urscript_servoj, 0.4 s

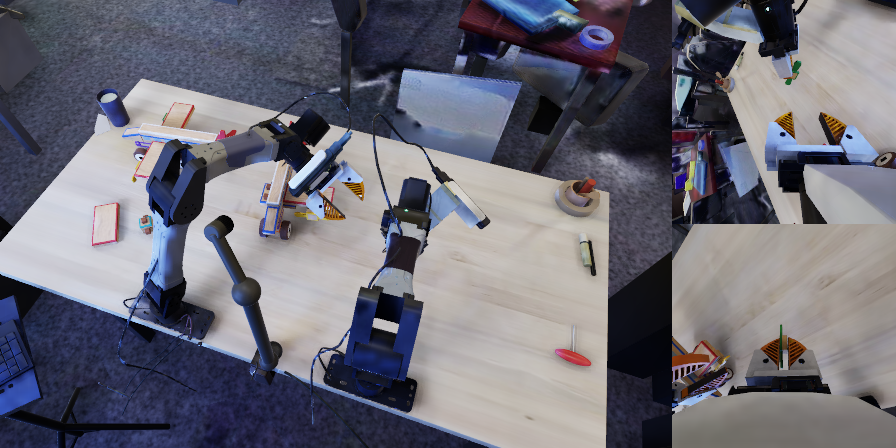R joints 3 76 55 -46 0 37, 307 -230 109, 39 1 -92, -51 -83 -23, 15. L joints -27 115 94 -45 46 105, 352 -83 148, -7 -77 -64, -64 53 -56, 58. Camera -246 -248 1037, 51 17 -85, 32 -95 0
servoj([0.0522, 1.3273, 0.9669, -0.8007, -0.0059, 0.6421]) # right
rq_move(215) # right
servoj([-0.4666, 2.0026, 1.6388, -0.7810, 0.8021, 1.8257]) # left
rq_move(102) # left

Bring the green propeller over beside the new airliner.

servoj([0.0925, 1.3381, 1.0369, -0.8138, -0.3246, 0.5609]) # right
rq_move(255) # right
